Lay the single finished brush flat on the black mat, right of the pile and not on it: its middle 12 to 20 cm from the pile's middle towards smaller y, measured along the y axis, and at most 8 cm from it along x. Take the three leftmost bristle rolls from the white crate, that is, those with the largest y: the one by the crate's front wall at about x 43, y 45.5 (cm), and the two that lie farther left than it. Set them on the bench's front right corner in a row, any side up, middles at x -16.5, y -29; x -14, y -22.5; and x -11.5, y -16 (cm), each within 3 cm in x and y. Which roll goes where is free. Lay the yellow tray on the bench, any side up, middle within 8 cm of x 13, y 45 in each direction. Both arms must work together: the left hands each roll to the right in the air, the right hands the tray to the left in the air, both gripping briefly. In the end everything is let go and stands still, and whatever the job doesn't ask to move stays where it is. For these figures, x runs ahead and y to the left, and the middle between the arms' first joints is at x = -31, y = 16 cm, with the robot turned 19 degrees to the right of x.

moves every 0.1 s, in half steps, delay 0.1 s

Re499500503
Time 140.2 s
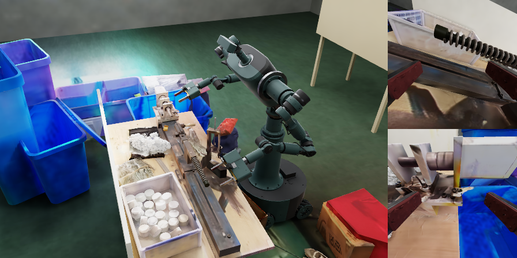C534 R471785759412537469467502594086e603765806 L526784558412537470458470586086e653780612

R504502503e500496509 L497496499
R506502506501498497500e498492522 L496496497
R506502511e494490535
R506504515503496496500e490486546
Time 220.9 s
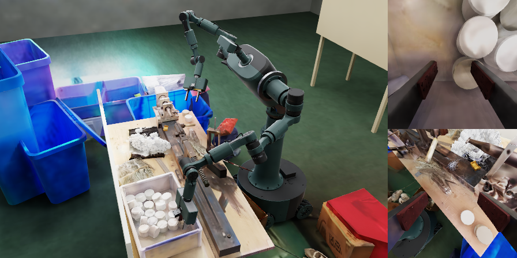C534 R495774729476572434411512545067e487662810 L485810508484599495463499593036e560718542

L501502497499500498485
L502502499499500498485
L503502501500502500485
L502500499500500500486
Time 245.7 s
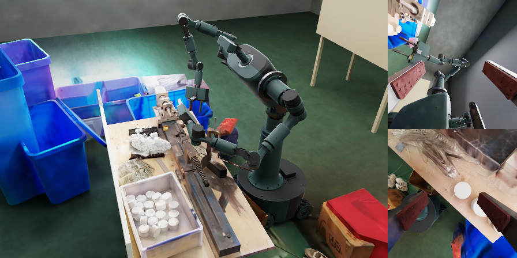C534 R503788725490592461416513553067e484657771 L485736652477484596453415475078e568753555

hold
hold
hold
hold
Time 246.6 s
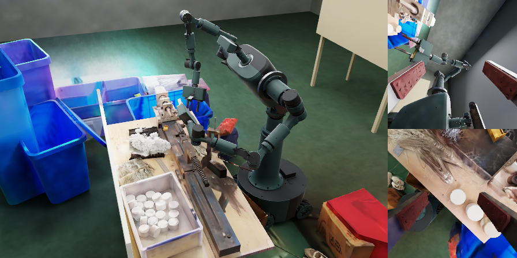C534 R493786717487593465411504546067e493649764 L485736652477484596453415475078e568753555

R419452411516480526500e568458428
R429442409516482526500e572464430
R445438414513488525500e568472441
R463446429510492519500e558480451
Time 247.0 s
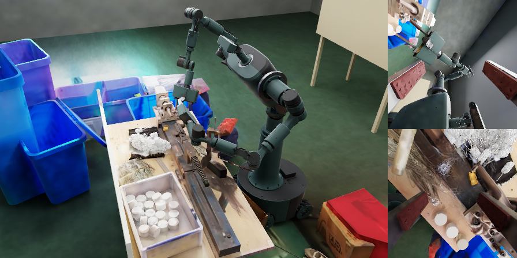C534 R477773698473592473408483534067e505642751 L485736652477484596453415475078e568753555

R481466456506496511500e533490473
R494488480e512498489
hold
hold
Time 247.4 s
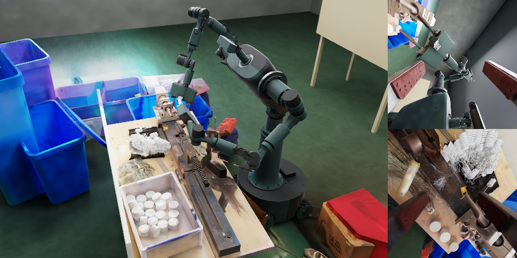C534 R475769692469592475408478532067e511640746 L485736652477484596453415475078e568753555

hold
hold
R497502499503498501500e497502499
R489510497507494501500e490510494
R477520492512490501500e479522486
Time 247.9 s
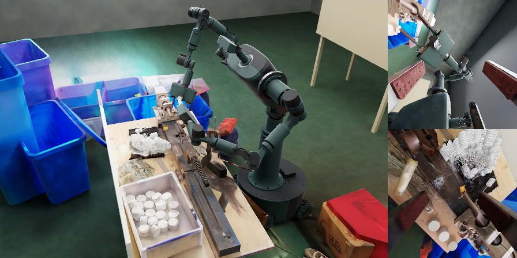C534 R474770692469592477408476529067e510642745 L485736652477484596453415475078e568753555

R467528488516490501500e471534479
R460536485520486499500e464546474
R456542480522484500500e461556469
R458548481526484498500e459566465
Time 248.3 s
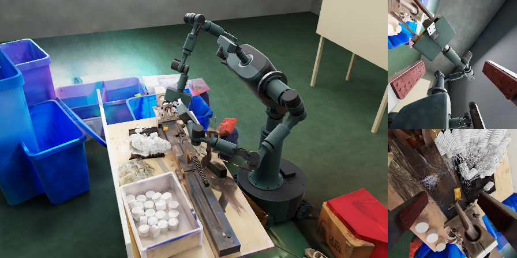C534 R465777689470595488405472517067e503651739 L485736652477484596453415475078e568753555

R458550481527482495500e459574465
R464552487526484493500e462580466
R470552491528486492500e466584466
R477550494527488490500e472588468
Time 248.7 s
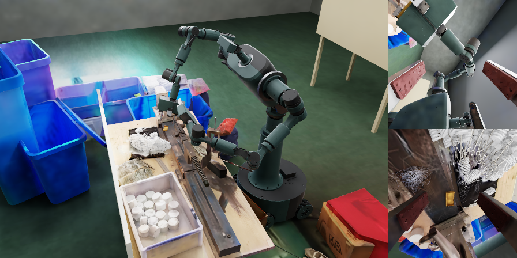C534 R456789685476597507403476497067e494669732 L485736652477484596453415475078e568753555

R487548498523490488500e476586472
R495544503522492486500e483580477
R499540507520494487500e491576478
R505534509517496489500e495564482
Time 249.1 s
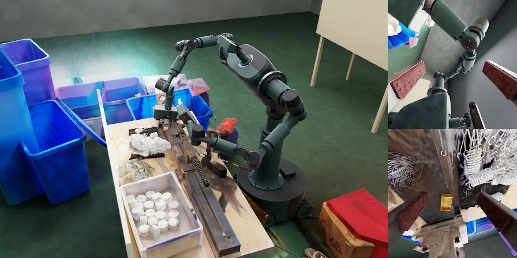C534 R454797686483597520402485489067e491683727 L485736652477484596453415475078e568753555

R507526510514496488500e497554486
R506520508511498490500e498542492
R505512504506500494500e500524496
R503504501e501506497
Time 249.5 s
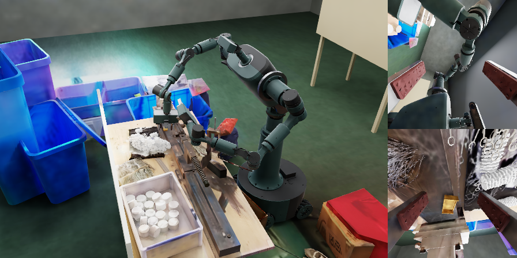C534 R455801687489596527401493486067e490693724 L485736652477484596453415475078e568753555

hold
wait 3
R499504507502504499495 L500500500500500500493
R499508514504508498495 L500500500500500500493
R499508512504508498500 L500500500500500500495
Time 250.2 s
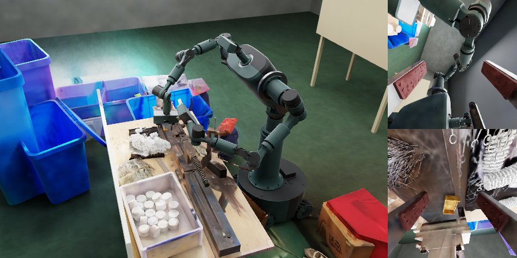C534 R455802689491595529401494488063e490695724 L485736652477484596453415475072e568753555

R501506511504508500488
R501508511504506500493 Le503512510
R499508512504506498495 Le503512510
R498506510502506499500
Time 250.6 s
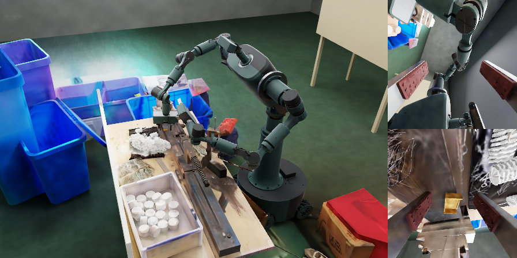C534 R455803691493594532400495493053e490697724 L484734652477484596454415475070e568754555

R500504509502506499500
R500506509504506498500
R499506507503506501500
R499504507503504501500
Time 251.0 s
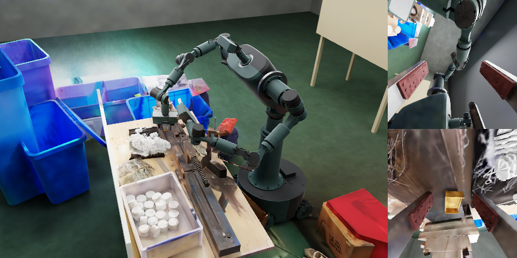C534 R455804693495594534400495498052e490699724 L484735652477484596454415475070e568754556

R499504507502504499500
R498504505502504499500
R500504504502504499500
R501504506502504499494
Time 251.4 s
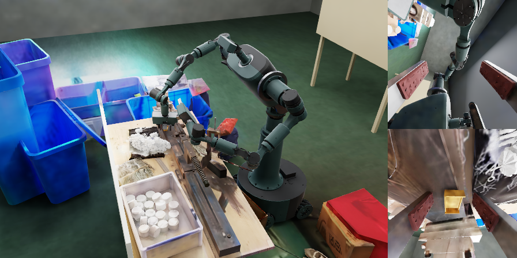C534 R455805694496593536400496500052e490701724 L484735652477484596454415475070e568754556

R499504507502504499494
R499504507502504499500
R501504506502504499500
R499504507503504501500
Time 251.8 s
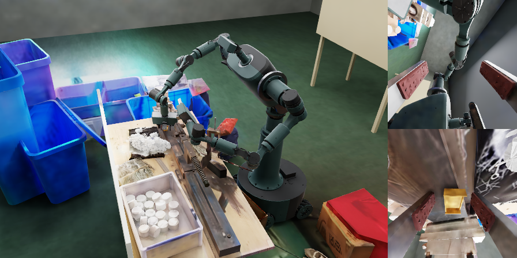C534 R455806695498593537400496504047e490703724 L484735652477484596454415475070e568754556

R498504505503504501500
R499502503502502499493
R501500502500500500493
R500500500500500500485
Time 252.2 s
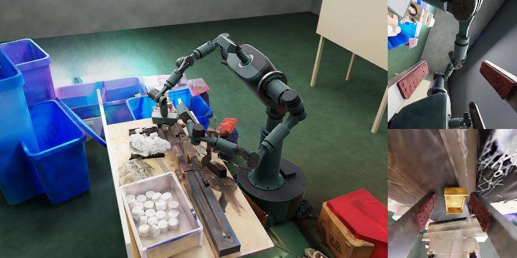C534 R456806696499593538400497505042e490704724 L484735652477484596454415475070e568754556

R498500501500500500485
R498502501500500500485
R496502502501500502485
R496500502501500502485
